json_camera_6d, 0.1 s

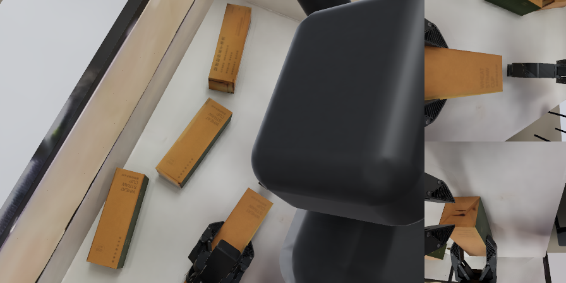R 121 88 842, -50 81 31, -29 18 -94, 33. L 48 205 831, 40 -37 84, 82 55 -15, 66. Camera 901, 0 -26 -97
{"right": {"position": [0.121, 0.088, 0.842], "rotation": [0.818, 0.556, -0.148, -0.293, 0.181, -0.939], "gripper": 0.033}, "left": {"position": [0.048, 0.205, 0.831], "rotation": [0.402, -0.748, -0.527, 0.822, 0.549, -0.152], "gripper": 0.066}}

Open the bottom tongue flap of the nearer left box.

{"right": {"position": [0.118, 0.095, 0.843], "rotation": [0.818, 0.555, -0.151, -0.293, 0.176, -0.940], "gripper": 0.033}, "left": {"position": [0.047, 0.204, 0.834], "rotation": [0.404, -0.746, -0.529, 0.821, 0.551, -0.150], "gripper": 0.055}}
